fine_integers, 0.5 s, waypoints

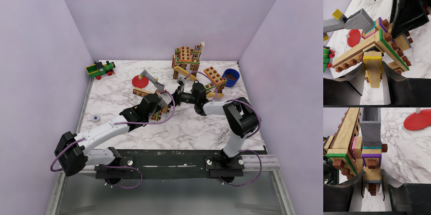R 336 14 134, 30 94 -16, 80 -35 -48, 31. L 283 91 196, 80 -34 -50, -59 -64 -49, 31. Camera -161 69 939, 48 -3 -87, -1 -100 2
33641,1372,13409,-17187,-6705,-9893,3129,28322,9098,19611,-23090,12769,-15126,3112

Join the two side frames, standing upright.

31924,2078,14652,-16432,-7337,-9713,0,28305,8937,19296,-23105,12892,-15050,0
